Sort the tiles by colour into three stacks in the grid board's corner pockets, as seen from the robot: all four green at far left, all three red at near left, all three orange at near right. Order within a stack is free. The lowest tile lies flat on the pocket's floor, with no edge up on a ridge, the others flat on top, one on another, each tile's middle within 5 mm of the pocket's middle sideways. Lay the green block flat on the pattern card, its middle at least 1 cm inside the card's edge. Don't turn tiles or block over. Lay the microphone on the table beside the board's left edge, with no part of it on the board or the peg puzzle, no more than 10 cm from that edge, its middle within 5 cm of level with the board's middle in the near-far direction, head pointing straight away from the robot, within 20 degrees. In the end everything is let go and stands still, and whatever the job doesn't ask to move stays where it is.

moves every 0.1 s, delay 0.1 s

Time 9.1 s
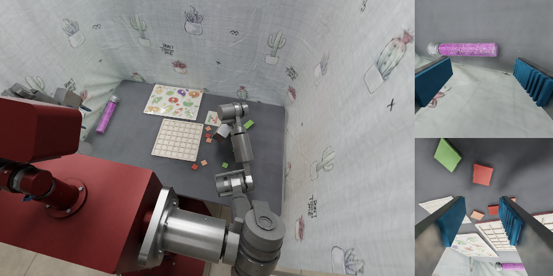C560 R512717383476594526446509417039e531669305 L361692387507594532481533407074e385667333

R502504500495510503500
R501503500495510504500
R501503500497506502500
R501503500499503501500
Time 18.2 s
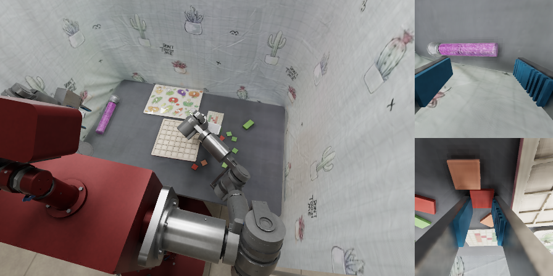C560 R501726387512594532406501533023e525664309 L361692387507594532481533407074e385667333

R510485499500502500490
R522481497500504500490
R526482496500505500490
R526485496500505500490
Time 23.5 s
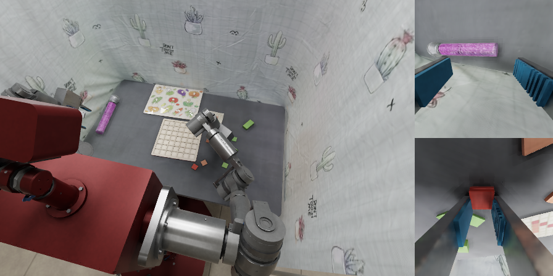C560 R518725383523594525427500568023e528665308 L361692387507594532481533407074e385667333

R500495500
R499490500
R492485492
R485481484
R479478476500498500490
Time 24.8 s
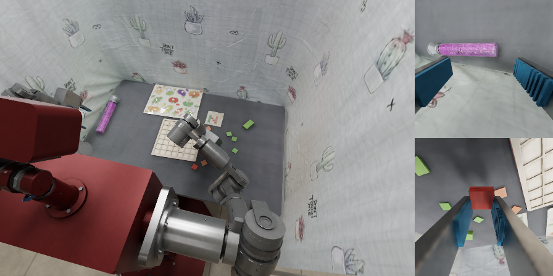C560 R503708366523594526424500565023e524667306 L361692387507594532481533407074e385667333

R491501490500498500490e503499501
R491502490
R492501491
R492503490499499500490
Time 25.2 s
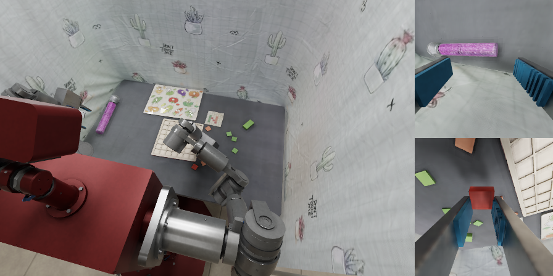C560 R499708362522594526423500564023e524668306 L361692387507594532481533407074e385667333

R492505490
R492505491500498500490
R492505491e503501499
R492505491e503500500
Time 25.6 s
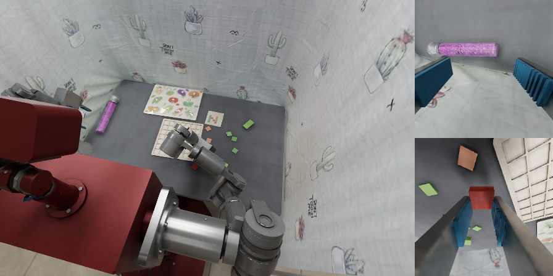C560 R495710357521594526422500562023e523670304 L361692387507594532481533407074e385667333

R493505491500499500490
R492506490
R492506491500499500490
R492505492500498500490
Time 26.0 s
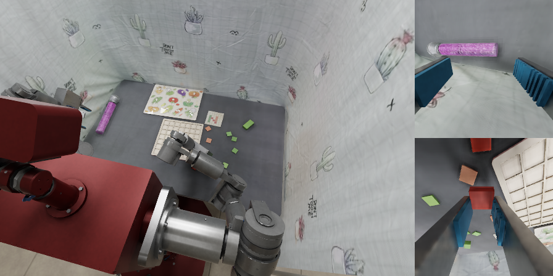C560 R492713354521594527421500561023e523671303 L361692387507594532481533407074e385667333

R493505492
R494504493e502500500
R495504493500499500490e503498502
R495504494
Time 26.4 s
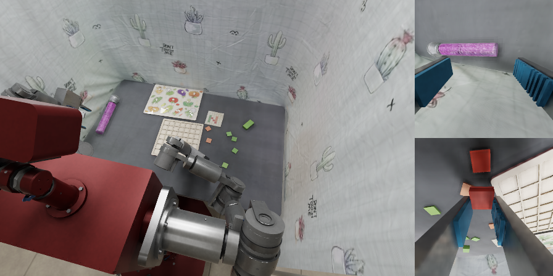C560 R489715350521594527420501560023e522672301 L361692387507594532481533407074e385667333

R497502497
R497502497500499500490
R497503496500498500490
R498502497
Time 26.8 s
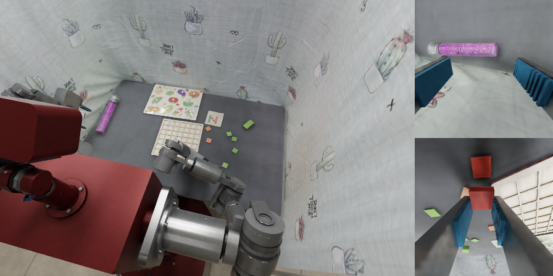C560 R488716348521594527419501559023e522672301 L361692387507594532481533407074e385667333

R497502497500499500490e504497504
R497502497500498500490e505496504
R499502498
R498502498500499500490
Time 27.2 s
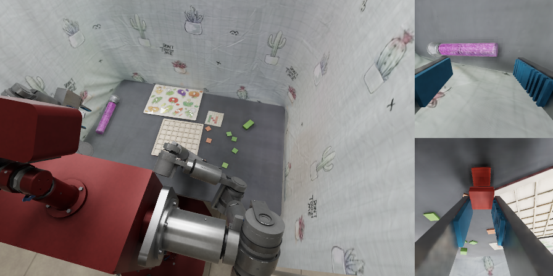C560 R486717347520594527418501557023e523672301 L361692387507594532481533407074e385667333

R498503498
R498503498500498500490
R499502498
R499502498
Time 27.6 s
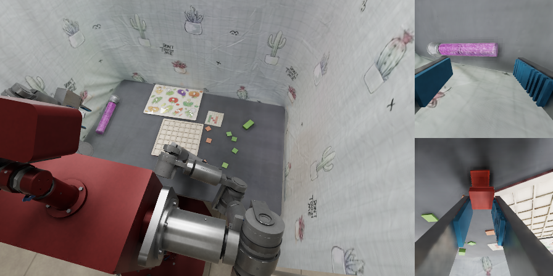C560 R486718346519594528417501555023e523672301 L361692387507594532481533407074e385667333

R500504499e505497503
R500504499e506497504
R500503499
R500503500
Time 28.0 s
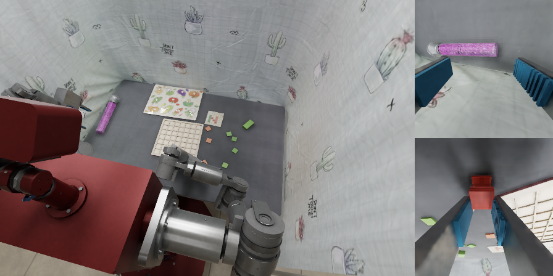C560 R485719345519594528416501555023e525672301 L361692387507594532481533407074e385667333

R501504500
R500504499
R500503500
hold
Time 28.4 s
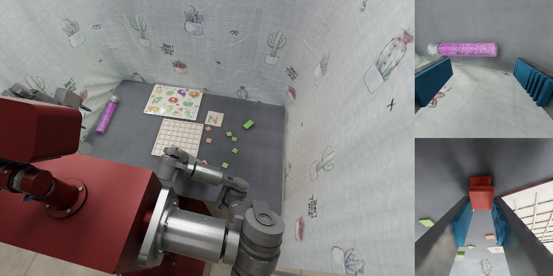C560 R485720345519594528416500555023e525672301 L361692387507594532481533407074e385667333

hold
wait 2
R500502499
R500505498
R500506498
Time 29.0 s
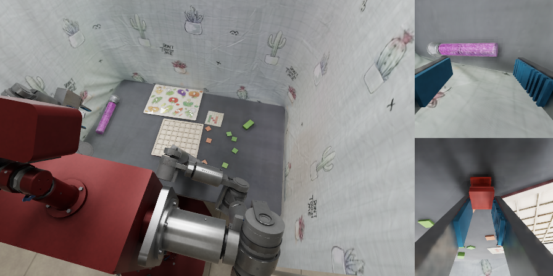C560 R485721345519594528416500555023e525672301 L361692387507594532481533407074e385667333

R500507499
R500505499
R500503499
R500502500500499500514
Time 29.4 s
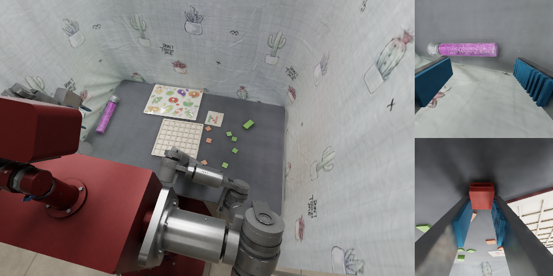C560 R485724345519594528416500555023e526673300 L361692387507594532481533407074e385667333

R500501500500499500510
hold
hold
hold
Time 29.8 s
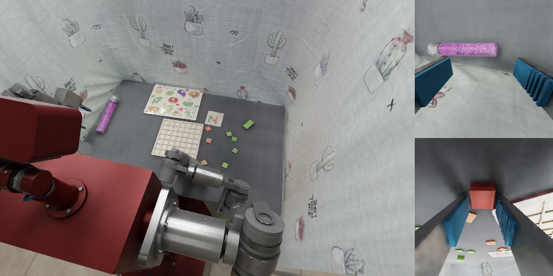C560 R485724345519594528416500554033e526673300 L361692387507594532481533407074e385667333

hold
R499500498
R498500497
R498502498
R500504499
R500503500500500500481
R499501500500500500481
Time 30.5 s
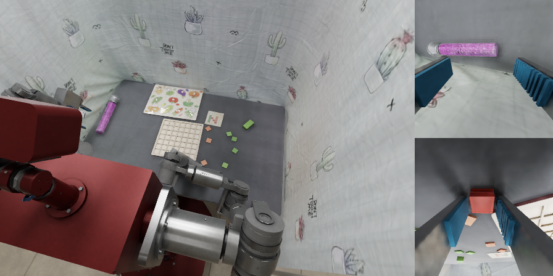C560 R485725344519594528416500554028e526673299 L361692387507594532481533407074e385667333

R500500500500500500492
R500500500500500500492
R500500500500501500492
R499495500
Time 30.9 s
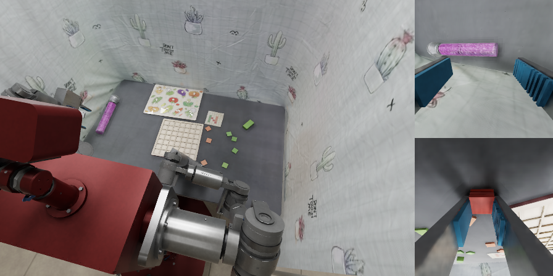C560 R485725344519594529416500554023e526673299 L361692387507594532481533407074e385667333

R499490500e500494507
R489485506500494500490e495490512
R479481510501488499490
R469476514501488500490
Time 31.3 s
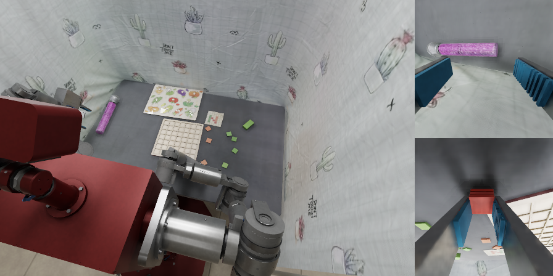C560 R482721345518594529413501549023e524671302 L361692387507594532481533407074e385667333

R462473518501488500490
R467477516501487500490
R474482512501487500490
R482488508501488500490
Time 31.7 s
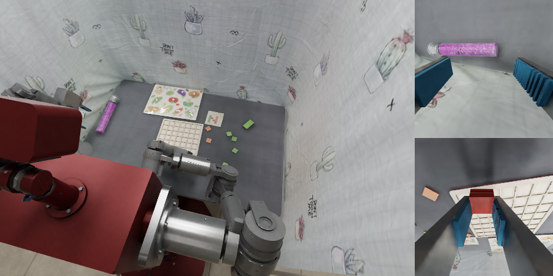C560 R468711351512594533405501531023e516663309 L361692387507594532481533407074e385667333

R487492506501488500490
R489494505501487500490
R489495505501487500490
R488497506501488500490
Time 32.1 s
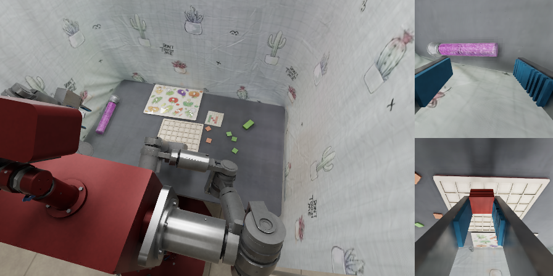C560 R462707354505593536401500512023e515660312 L361692387507594532481533407074e385667333

R488498506501488500490
R488499505501488500490
R488500506501488500490e499502499
R488501506501487500490e499503497
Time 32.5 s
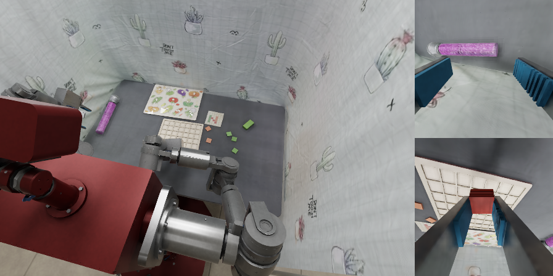C560 R456707357498593538400501492023e516658313 L361692387507594532481533407074e385667333

R488503505500488500490
R488504504500488501490
R488504504501488501490
R489504505501488500490
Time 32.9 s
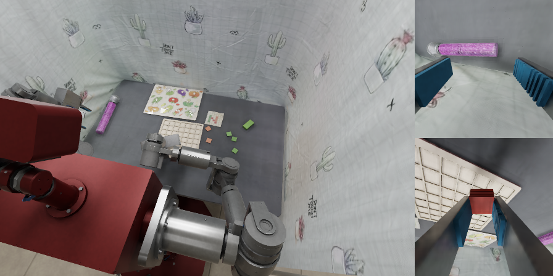C560 R451708359489592537404500473023e516658313 L361692387507594532481533407074e385667333

R488505505501487500490
R488505505501488501490e499504497
R489504505500488501490e497505496
R489505505500488500490
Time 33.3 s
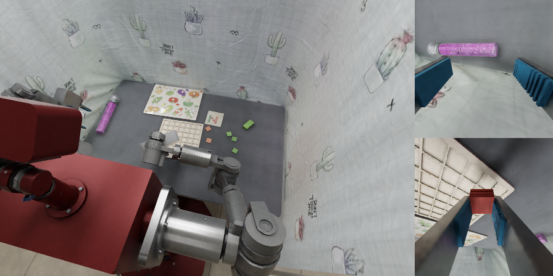C560 R446710361482592536411501454023e517658313 L361692387507594532481533407074e385667333

R488505505501488500490
R489505505501488501490
R489504504500489501490
R494502502500493500490
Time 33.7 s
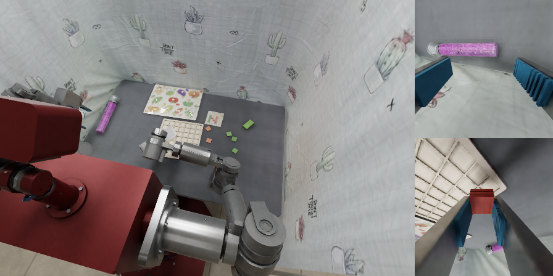C560 R441712363475591532422500438023e517658313 L361692387507594532481533407074e385667333

R495502503500494500490
R492504503500492501490e496503498
R493503503500492501490e495503497
R494503502500491501490
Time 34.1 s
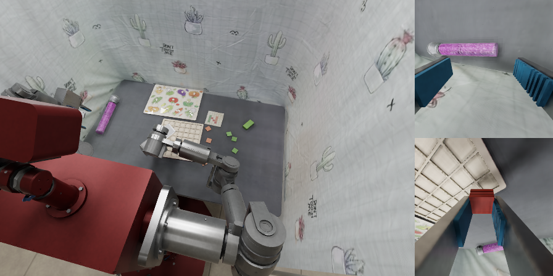C560 R438714365471591529430500429023e516657314 L361692387507594532481533407074e385667333

R495503502501489500490
R496502501501488500490
R497501501500487501490
R497502501500488501490
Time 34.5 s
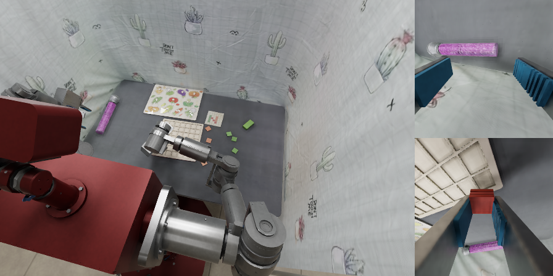C560 R436715365465591524444500417023e516657314 L361692387507594532481533407074e385667333

R497502501500488501490
R497502500500487501490
R497501501500488501490e495500499
R497502500500488501490e494501499
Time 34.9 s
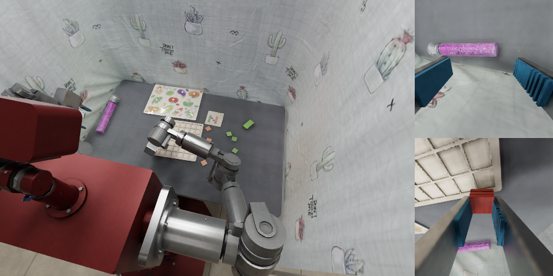C560 R435716365460590517462500408023e517655315 L361692387507594532481533407074e385667333

R497502500500488501490
R498503499500488501490
R499503499500488501490
R500503499500494500490
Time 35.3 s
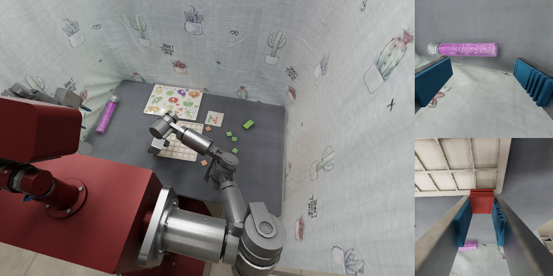C560 R434718365457590509480500402023e515654316 L361692387507594532481533407074e385667333

R500503498
R501503498
R501503499
R501504499
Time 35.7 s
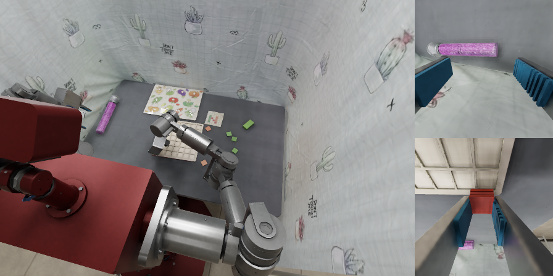C560 R434718365456589508483500401023e515654316 L361692387507594532481533407074e385667333

R501503499
R501503499
R501503499
hold
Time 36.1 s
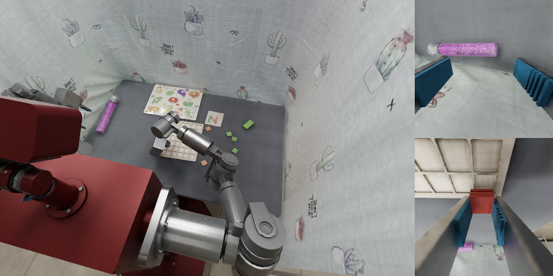C560 R434719364456589508483500401023e515655315 L361692387507594532481533407074e385667333

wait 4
R500501501
R501503500
R501503499
R501503499
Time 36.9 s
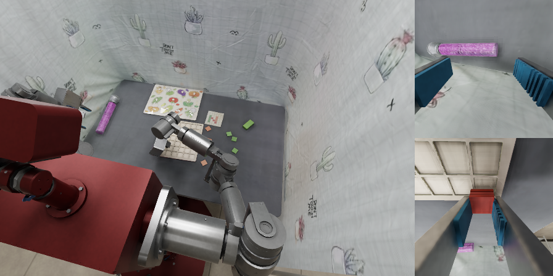C560 R435720364456589508483500401023e515655315 L361692387507594532481533407074e385667333

R501503499
R501503499
R501504499
R500502500
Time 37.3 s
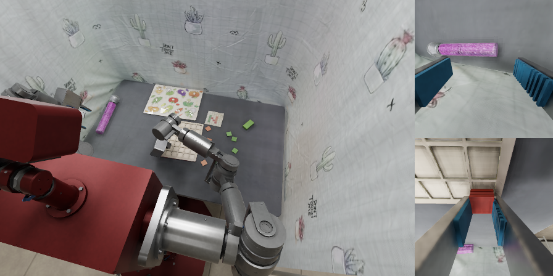C560 R435722364456589508483500401023e516656315 L361692387507594532481533407074e385667333

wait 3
R501502499
R501503499
R501504499
R501504500
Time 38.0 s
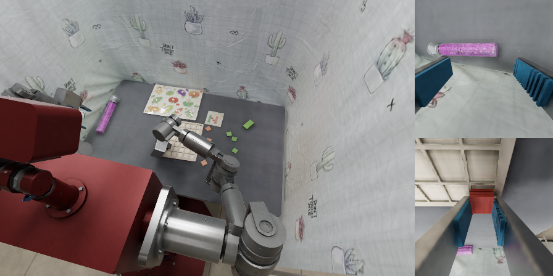C560 R435723363456589508483500401023e516657314 L361692387507594532481533407074e385667333

R501502501
R501500500
R502499499
R502500499
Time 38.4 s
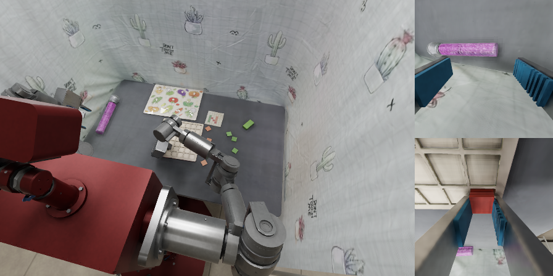C560 R436723363456589508483500401023e516657314 L361692387507594532481533407074e385667333

hold
hold
hold
R500500500499501500516
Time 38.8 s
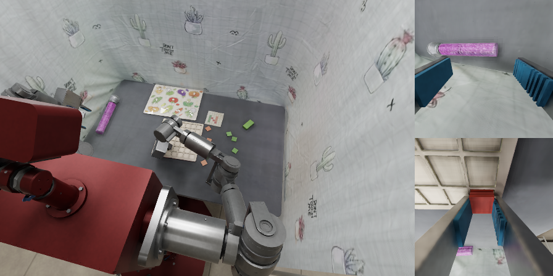C560 R436723363456589508483500401023e517657314 L361692387507594532481533407074e385667333

R500500500500501500516
R500500500500500500505
hold
hold
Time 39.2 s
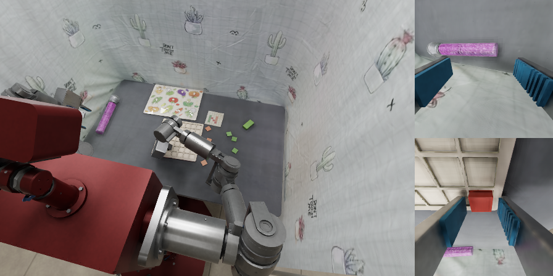C560 R436724363456589507483500402038e517657314 L361692387507594532481533407074e385667333

hold
R499495500
R498491500
R499485501
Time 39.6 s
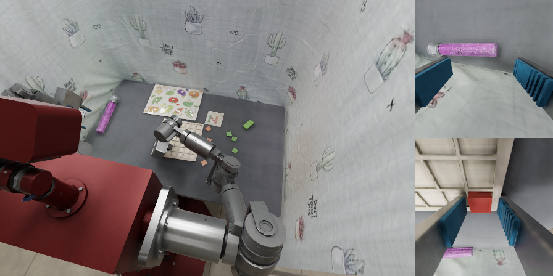C560 R436723363456590507483499402038e517657314 L361692387507594532481533407074e385667333

R500479500
R500487500
R499497500
hold
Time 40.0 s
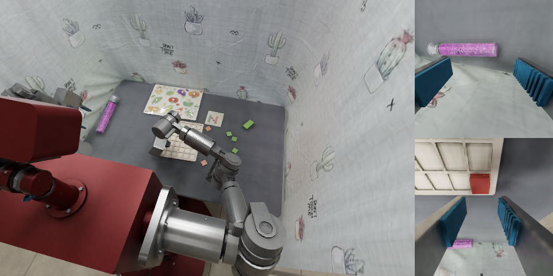C560 R435716363455589507483499401038e518655316 L361692387507594532481533407074e385667333

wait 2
R508492504500502500494
R516484509500503500494
R528478515500504500500
R536474519500504500500
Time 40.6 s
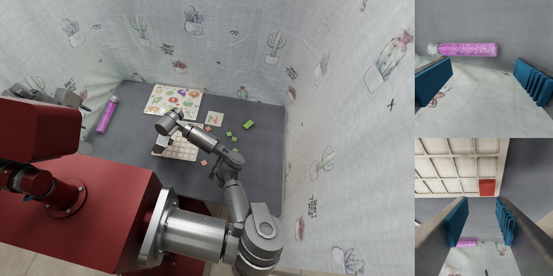C560 R440712365456590508480499402033e521653317 L361692387507594532481533407074e385667333

R539473521500504500500e518494503
R538473521500504500500e514495502
R529479515500504500500
R521484511500504500500
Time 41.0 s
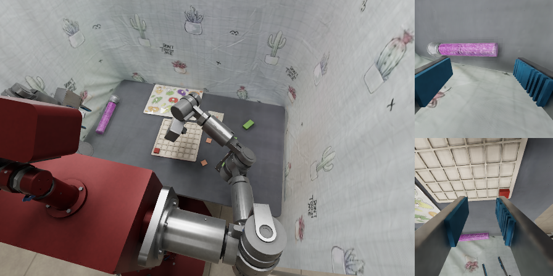C560 R456701374457589511474499404033e529650319 L361692387507594532481533407074e385667333

R516490509500504500500
R513494507500504500500
R512495506500504500500e498506498
R511496506500504499500e496507497
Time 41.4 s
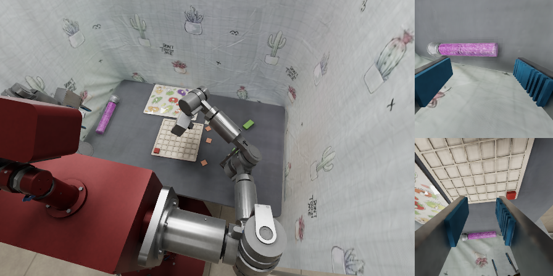C560 R463696378458589514468500405033e532648319 L361692387507594532481533407074e385667333

R510498505500504500500
R511499506500504500500
R512500507500504500500
R512500506500504500500
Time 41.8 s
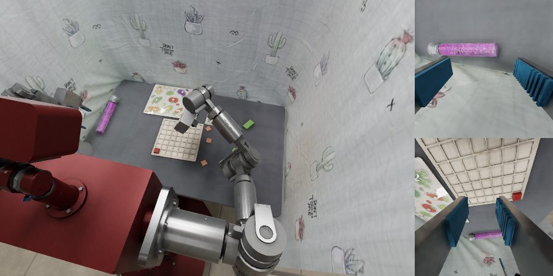C560 R468695380459590516463500407033e532650318 L361692387507594532481533407074e385667333

R512502506500504500500e498506497
R511505506500504500500e496508497
R510506505499504500500
R511505505500503499500
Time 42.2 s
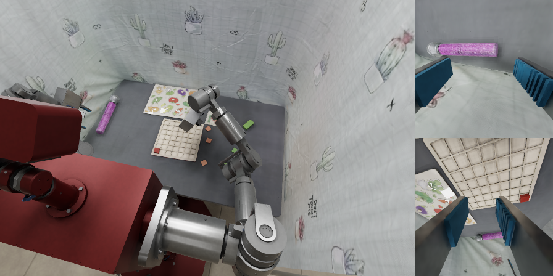C560 R473696383460590519457500410033e533652317 L361692387507594532481533407074e385667333

R510506506500503500500
R510507506500504500500
R511508505500504500500
R510508505500504500500e497507496
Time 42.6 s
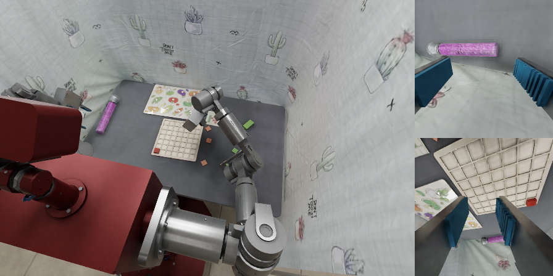C560 R477699385462590521452500412033e534653316 L361692387507594532481533407074e385667333

R509507505500504500500e496507497
R509508504499504500500
R510508505499504500500
R510507505500504500500
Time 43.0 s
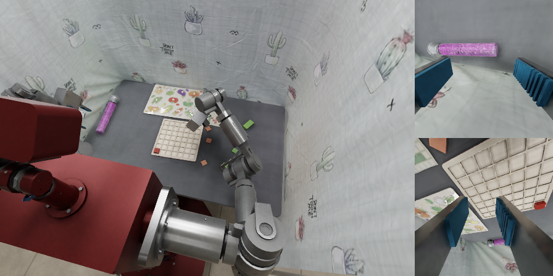C560 R482702387463590523447500415033e534655315 L361692387507594532481533407074e385667333

R510508505500504499500
R510508505500504499500
R510508505500504500500
R510508505500504500500
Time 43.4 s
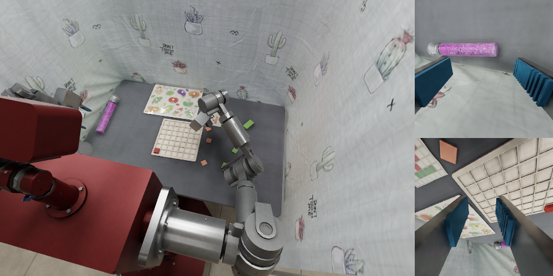C560 R486705390465590525442500419033e535656314 L361692387507594532481533407074e385667333

R510508505500504500500e497505497
R510508505500504500500e496505497
R509508505500504500500
R509507505500503500500
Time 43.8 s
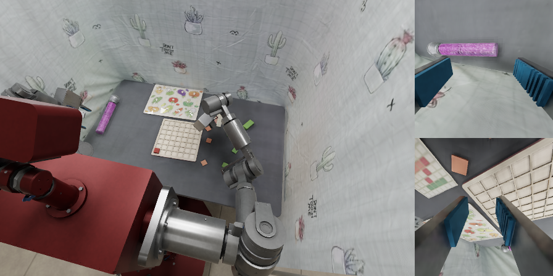C560 R491709392467590527437500423033e535658313 L361692387507594532481533407074e385667333

R509507505500503500500
R509508505499504500500
R509507504499504500500
R508506504500503500500
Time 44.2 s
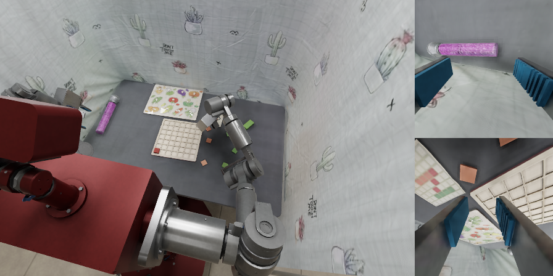C560 R494713394469591528433500426033e536658313 L361692387507594532481533407074e385667333

R506505503500502500500
R506505502500504500500
R505505503500505500500
R505505503500504500500
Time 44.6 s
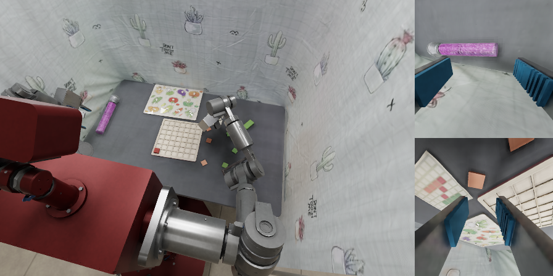C560 R497715395470591530429500430033e536659312 L361692387507594532481533407074e385667333

R503503502
R503503501500504500500
R503503501500506499500
R503503501499505499500e494504499
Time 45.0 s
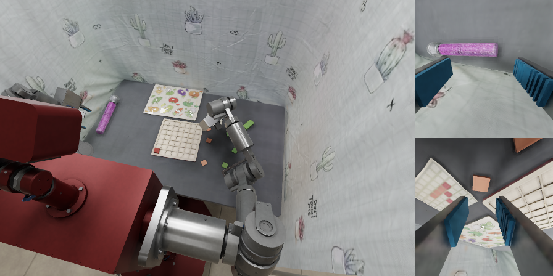C560 R499716396472591532424500435033e536660311 L361692387507594532481533407074e385667333

R503503502499504500500
R502503501500504500500
R502503501500504500500
R501503501500503500500
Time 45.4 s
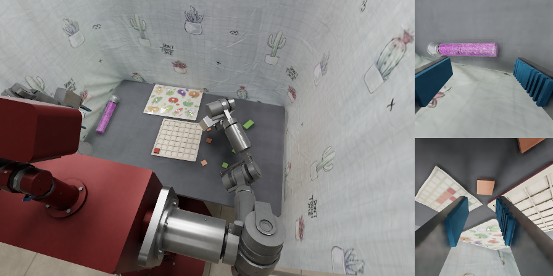C560 R500717397475591533420500440033e535661311 L361692387507594532481533407074e385667333

R500503500500503500500
R500504500500503500500
R500504500500503500500
R500503500
